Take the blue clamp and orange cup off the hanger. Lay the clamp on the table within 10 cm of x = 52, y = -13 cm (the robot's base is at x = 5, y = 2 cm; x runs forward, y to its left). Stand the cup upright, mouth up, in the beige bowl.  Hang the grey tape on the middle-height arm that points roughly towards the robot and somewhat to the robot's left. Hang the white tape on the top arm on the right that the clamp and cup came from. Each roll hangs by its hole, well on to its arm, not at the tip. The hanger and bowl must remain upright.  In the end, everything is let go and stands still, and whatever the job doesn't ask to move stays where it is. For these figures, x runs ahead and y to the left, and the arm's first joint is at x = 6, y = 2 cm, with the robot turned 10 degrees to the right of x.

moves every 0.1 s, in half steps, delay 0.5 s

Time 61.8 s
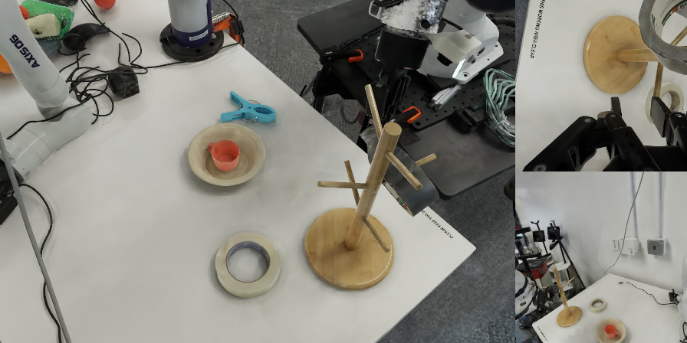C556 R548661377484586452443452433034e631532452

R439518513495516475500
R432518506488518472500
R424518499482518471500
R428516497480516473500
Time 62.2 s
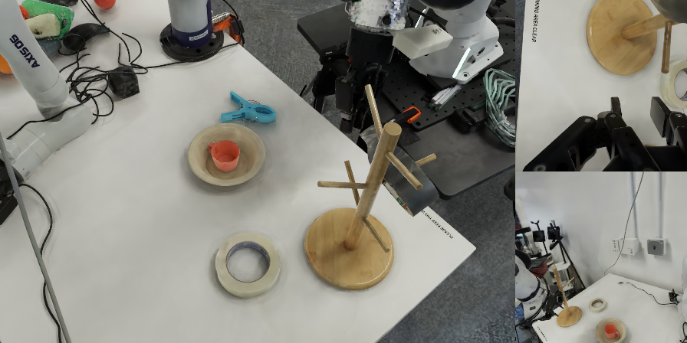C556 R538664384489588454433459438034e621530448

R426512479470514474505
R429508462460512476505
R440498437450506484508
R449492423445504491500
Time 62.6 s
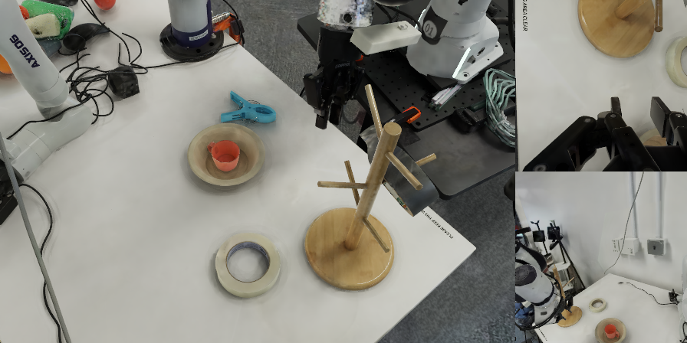C556 R530667387493588453424464445034e609529446

R463484410442500498507
R473478401441496502500
R472478395446488507507
R470480394449480511500
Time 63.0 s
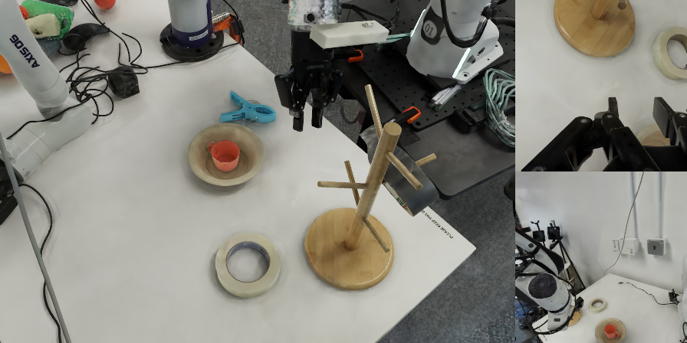C556 R521669386499581442416468457039e594529447

R468484417463482510500
R459494423474474512500
R456500425481466516500
R454506428491456518500
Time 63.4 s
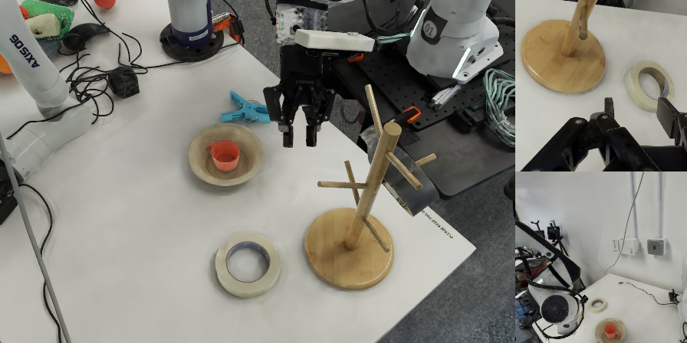C556 R518668374500563423415459467047e580531448

R454512434500452518500
R454520444508452519500
R453524452516454519500
R453526461522456518500
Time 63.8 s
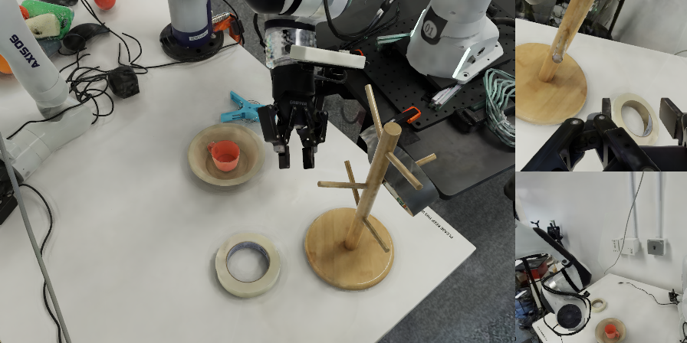C556 R516668363506551414421450465051e568536449

R454526465526458517500
R453526471528460517500
R454526475530462518500
R453526479530464518500
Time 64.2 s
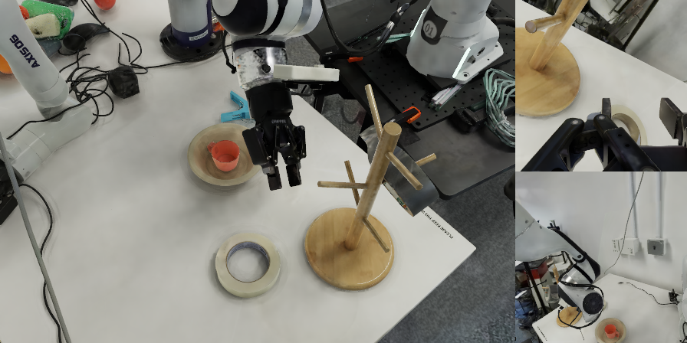C556 R511670355521553418438443447051e558542447

R453526481532464518500
R454526483532464518500
R454526485532464518500
R456524487532464518500
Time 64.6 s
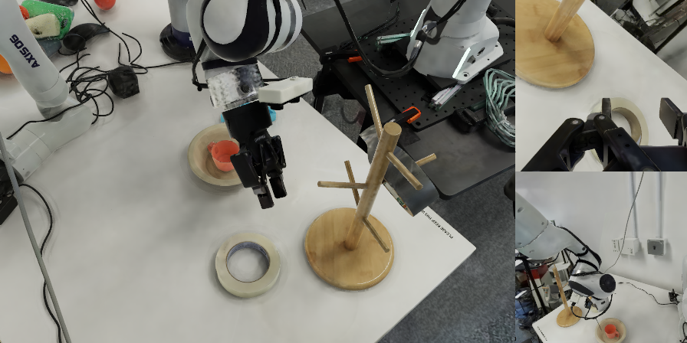C556 R506676351533567434461446425051e552548442

R457524489534464515500
R457522490534464515500
R455522491536464515500
R453522491536464517500
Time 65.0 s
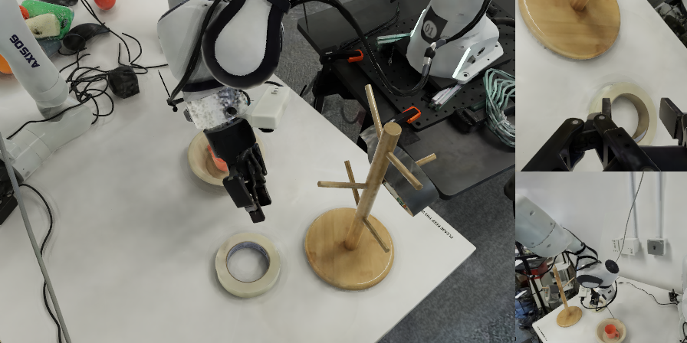C556 R502680349536579451480455413051e550551436

R454520493534466515500
R460514496527476513500
R463510497522480510500
R466508503522484508500
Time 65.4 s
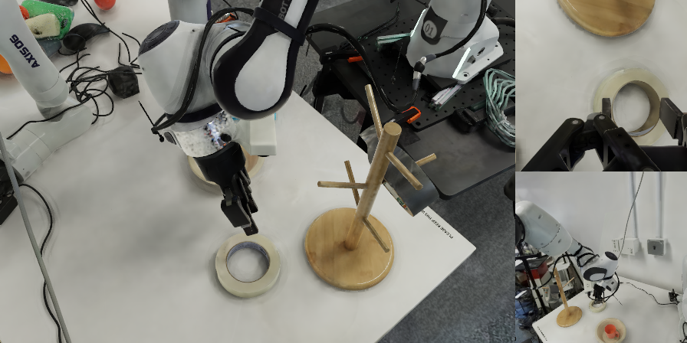C556 R497685347534590474506470405051e549557427

R466504505522486508500
R468502505520488508500
R470502502520488510500
R470502504520486510500
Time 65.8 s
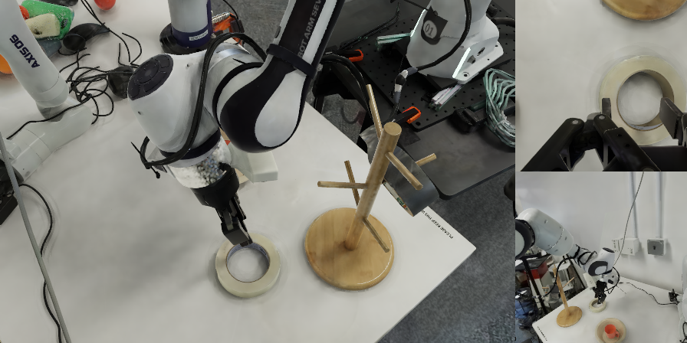C556 R493689345530595491524483404051e548563420

R472500504518490509500
R476496505513494505500
R479492508511500504500
R482488512509502502500
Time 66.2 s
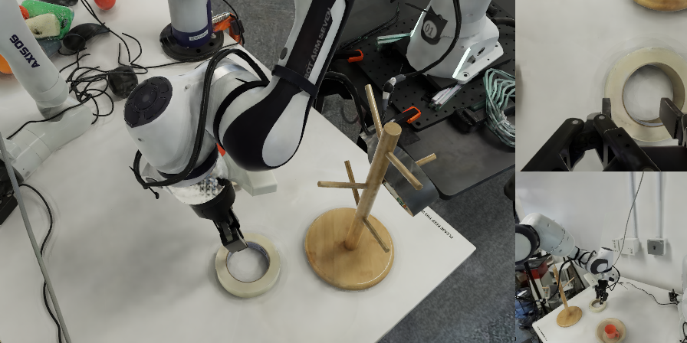C556 R491692345526597500533491406051e548567416

R482486512509502502500
R484486511508504500500
R487488507506504501500
R493494504
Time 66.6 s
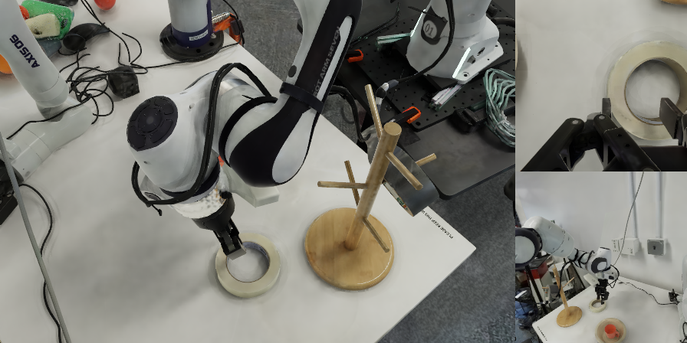C556 R490693344523597505538496408051e548569414

hold
hold
hold
hold
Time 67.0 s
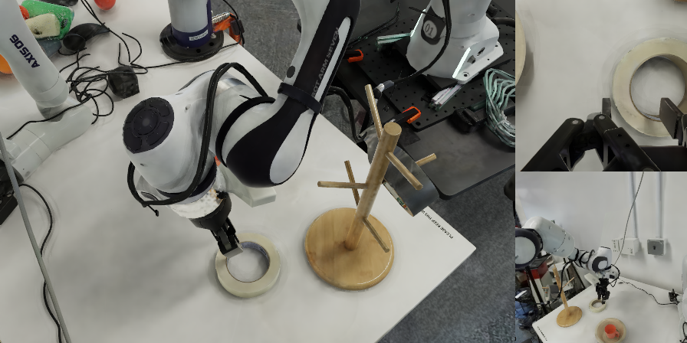C556 R488692345523597508538499407051e548570413

hold
hold
hold
R507518503
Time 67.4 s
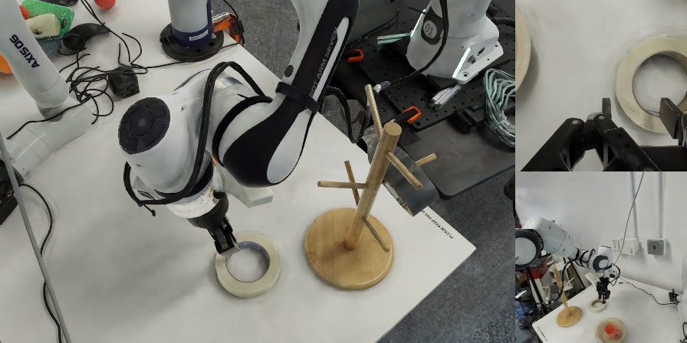C556 R487692345522597509537500407051e548570413

R511540506
R516556507
R518566507
R517562505
R515554505
R513540501
R511528502
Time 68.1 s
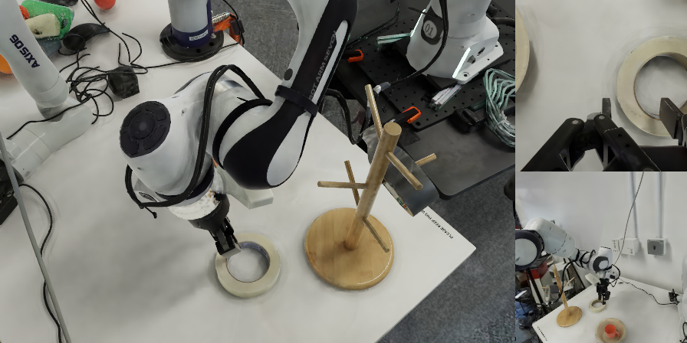C556 R488695346524597510537501407051e547572413

R508516500
R506508501
R504504501497498505460
R504504501497498505460
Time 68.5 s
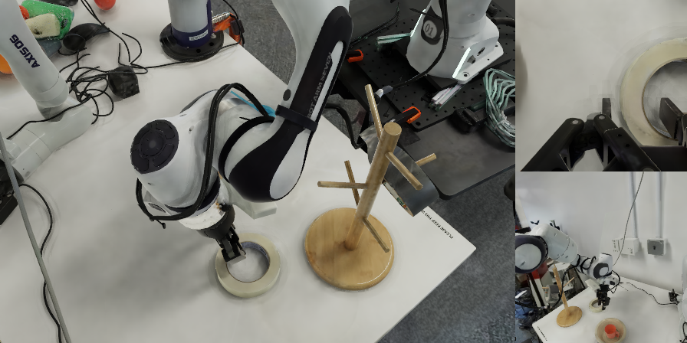C556 R490704347524596510537501407051e546575412

R507502503498498502460
R507498503498498502461
R507498503498500500470
R507500503500500500477
